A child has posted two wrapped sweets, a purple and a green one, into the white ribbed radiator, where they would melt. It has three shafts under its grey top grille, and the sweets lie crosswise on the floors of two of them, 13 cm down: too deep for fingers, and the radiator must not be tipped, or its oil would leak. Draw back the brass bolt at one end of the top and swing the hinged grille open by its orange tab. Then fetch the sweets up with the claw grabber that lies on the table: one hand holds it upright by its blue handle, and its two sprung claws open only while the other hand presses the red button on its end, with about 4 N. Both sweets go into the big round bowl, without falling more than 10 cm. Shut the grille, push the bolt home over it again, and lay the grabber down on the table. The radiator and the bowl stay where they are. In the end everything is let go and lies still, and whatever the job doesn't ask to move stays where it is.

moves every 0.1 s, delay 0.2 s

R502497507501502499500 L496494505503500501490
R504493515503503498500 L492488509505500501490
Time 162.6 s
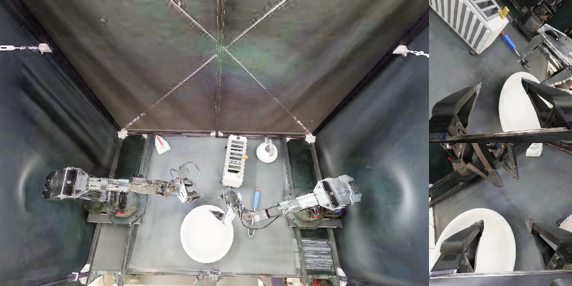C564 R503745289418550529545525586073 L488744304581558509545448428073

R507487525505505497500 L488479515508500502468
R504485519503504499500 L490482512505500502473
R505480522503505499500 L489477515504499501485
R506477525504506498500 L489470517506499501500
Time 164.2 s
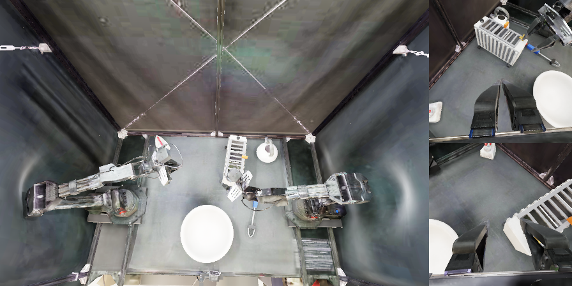C564 R519738320444565551564494577049 L466714327573559534547493412000

R521481520498501492494 L492478513506500500500
R524480519496499491487 L497484507504500499500
R523480516495499492489 L500489504
R522481511493497493494 L503492502
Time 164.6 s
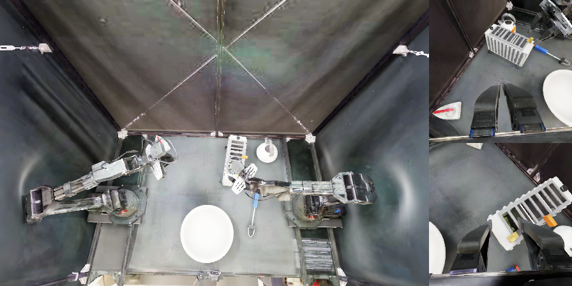C564 R528736327454573551562486577040 L462708332572558539547501412000

R520481507493495494500 L503493501
R517481503492492495500 L503493501
R515481500492491497500 L503493501
R513480496492489500500 L503494501
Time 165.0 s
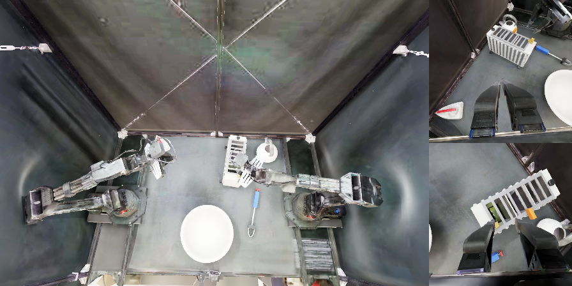C564 R537733330461582542555484582034 L462707332572557539547501412000

R510480494492488501500 L502497500
R507480492492486503500
R504482491493486505500
R501484493495490506500
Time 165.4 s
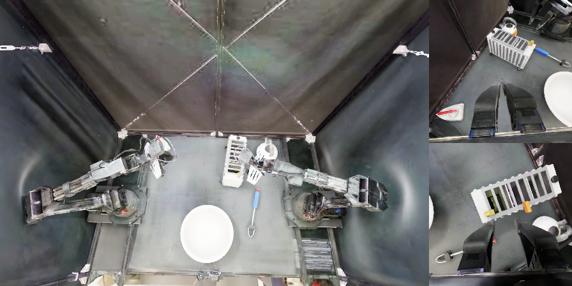C564 R542729328460588527540491591034 L462706332572556540547501412000

R499485493497492506500
R498487493497491506500
R499488492498490506500
R499490494498492506500
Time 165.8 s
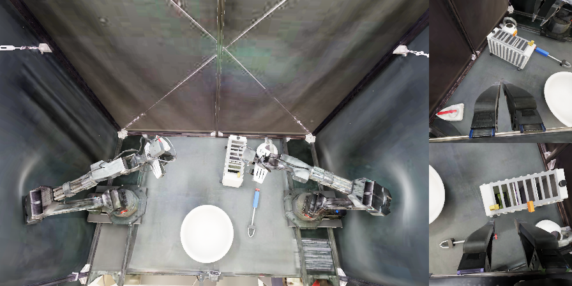C564 R544727326454587518530496595034 L462706332572556540547501412000

R499491493498492506500
R499492492498492506500
R499494494498495505500
R499495497499498504500
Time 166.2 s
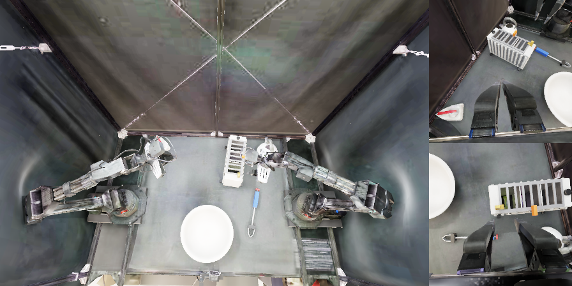C564 R544724324448585511519499598034 L462706332572556540547501412000

R498496499
R498497499
R498496499
R497496499
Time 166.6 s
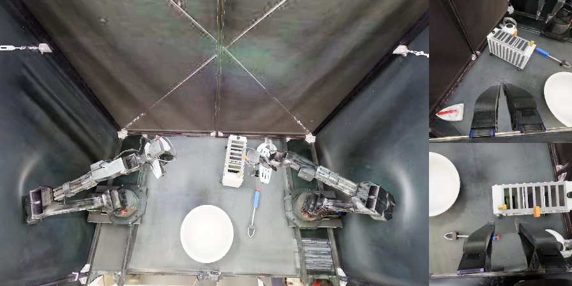C564 R544724323446584508516501599034 L462706332572556540547501412000

R498497500
R498498500
hold
hold
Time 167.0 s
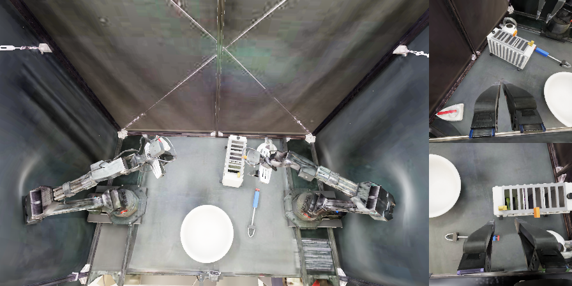C564 R544723323445583508516501599034 L462706332572556540547501412000

hold
R496506500500500501500
R492514500500499503500
R487528500500499505500
R484537500500500505500
R485537500500501504500
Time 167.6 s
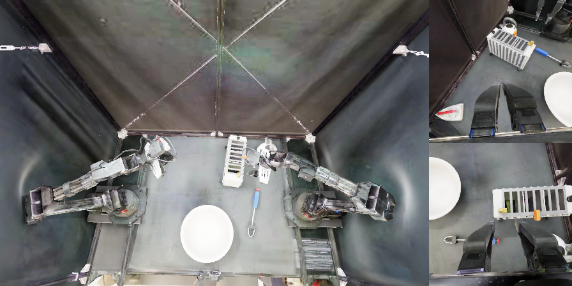C564 R542726323441580508515501599034 L462706332572556540547501412000

R486537498500500503500
R488539497500499503500
R492535496
R495528494
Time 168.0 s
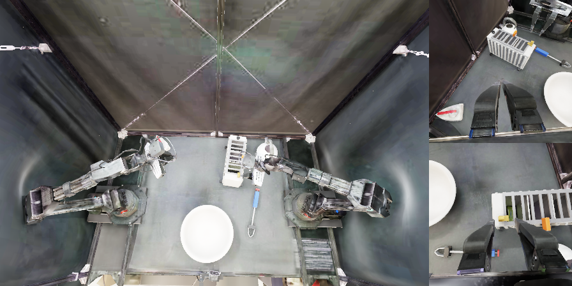C564 R537738324436577510516500599034 L462706332572556540547501412000

R497518489
R497512485
R498508481
R498506481
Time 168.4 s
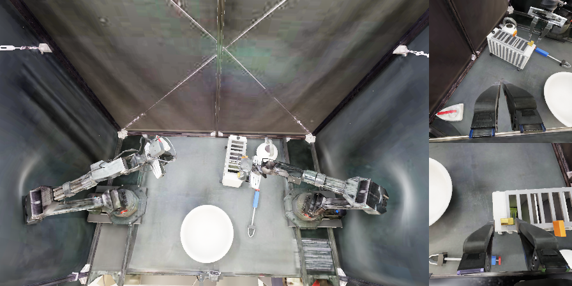C564 R535743322435576510516501599034 L462706332572556540547501412000

R499505484
R500503487
R501502491
R501500494
